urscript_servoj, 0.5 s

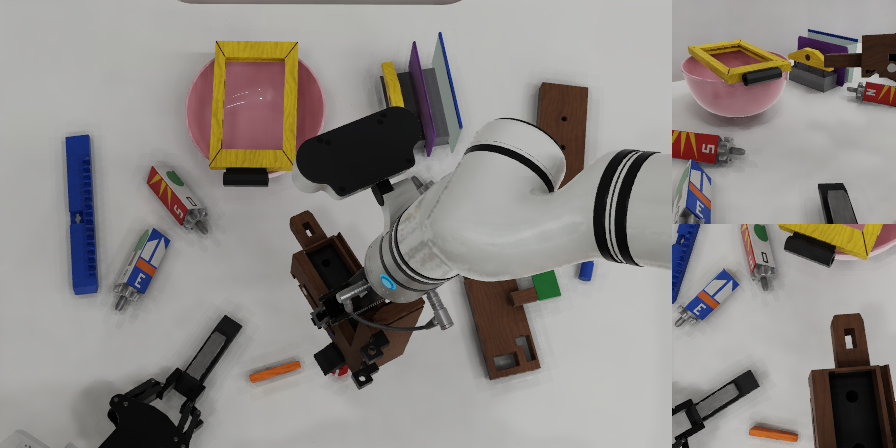R joints 91 87 -175 -75 -64 -41 213, 314 -11 145, -2 22 -97, 47 -86 -21, 52. L joints 27 -106 126 69 -151 -29 145, 243 160 39, 71 -48 -52, -55 -84 2, 22. Camera 165 5 950, 27 0 -96, 0 -100 0
servoj([1.5840, 1.5101, -3.0615, -1.3152, -1.1225, -0.7072, 3.7164]) # right
rq_move(41) # right
servoj([0.4682, -1.8569, 2.2039, 1.2079, -2.6375, -0.5148, 2.5311]) # left
rq_move(166) # left

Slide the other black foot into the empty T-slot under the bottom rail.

servoj([1.5864, 1.5359, -3.0931, -1.4800, -1.5456, -0.6478, 3.9625]) # right
rq_move(211) # right
servoj([0.0108, -1.5267, 2.5162, 1.5126, -2.6709, -0.2082, 2.1109]) # left
rq_move(255) # left
